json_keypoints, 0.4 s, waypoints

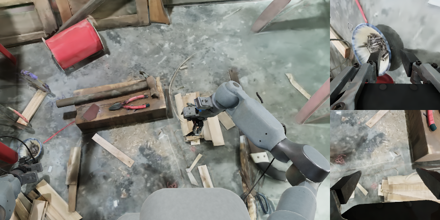R 480 -53 197, -9 50 -86, 99 16 0, 101. L 376 652 26, 56 9 -82, -81 -14 -57, 35. Camera 51 42 1441, 37 -1 -93, -1 -100 1
{"right": {"points": [490.3, -112.9, 300.3, 420.4, -63.0, 196.9, 539.6, -43.2, 196.6]}, "left": {"points": [308.5, 640.2, 124.7, 353.9, 647.6, 10.5, 398.3, 655.5, 41.8]}}

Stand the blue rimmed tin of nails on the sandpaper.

{"right": {"points": [490.3, -112.7, 300.4, 420.3, -62.9, 197.0, 539.8, -42.9, 196.7]}, "left": {"points": [311.7, 642.7, 122.9, 371.2, 653.0, 18.7, 387.3, 655.9, 30.1]}}
